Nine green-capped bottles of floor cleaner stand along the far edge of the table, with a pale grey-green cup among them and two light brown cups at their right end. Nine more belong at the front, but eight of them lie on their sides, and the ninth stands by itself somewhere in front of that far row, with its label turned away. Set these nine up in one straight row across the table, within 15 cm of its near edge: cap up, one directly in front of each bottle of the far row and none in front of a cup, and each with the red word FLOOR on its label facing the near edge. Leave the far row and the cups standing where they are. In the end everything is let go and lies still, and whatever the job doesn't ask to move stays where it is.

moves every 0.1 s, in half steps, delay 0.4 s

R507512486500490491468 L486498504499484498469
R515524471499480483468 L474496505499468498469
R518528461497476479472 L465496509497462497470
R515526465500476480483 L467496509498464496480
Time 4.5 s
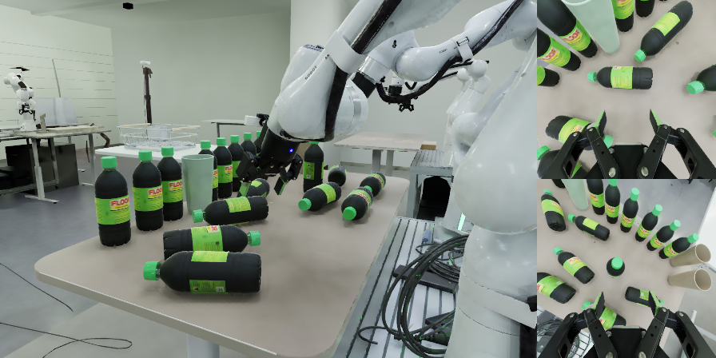C513 R556523553448584513489478597086e705453536 L493558454468588535584510554087e580444362

R515528465502478479493 L468494508498464496489
R516528462502478479500 L468494508499464498500
R517526464502476479500 L468496508499462498500
R517526466502476481500 L467498509500462496500
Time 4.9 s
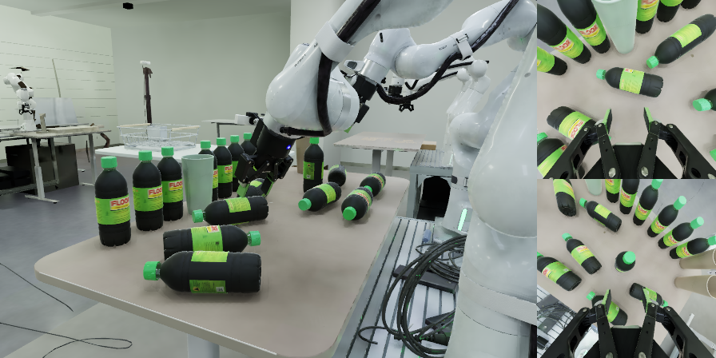C513 R559528547457590506472480594055e703451539 L487557455463589526570508571058e579444366

R515528465504478480500 L467496509500464496500
R515528465504478480500 L467494510499464498500
R517528464506478480500 L468496508499464498500
R517528466506478480500 L468498508501464497500
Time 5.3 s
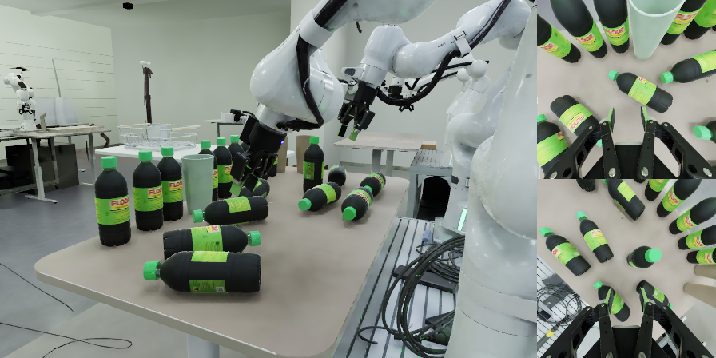C513 R563534539470595502454484587056e699449541 L481556457459590516547506588056e576444371

R517528466509478481500 L467498509501464497500
R514528467509478481500 L468498508501462497500
R516530468511480480500 L469498510501462497500
R516530467511480480500 L468498508501464497500
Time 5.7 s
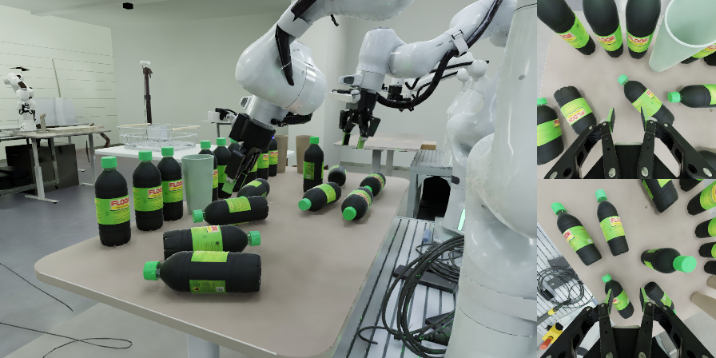C513 R567541532484599502438488578056e692447543 L475555458459591506523504597056e570445375

R515530469511478482500 L468502508501464497500
R514530472512478483500 L472504511501464497500
R514532478512480483500 L473508508502466499500
R511530480511482486500 L475508507502470499500
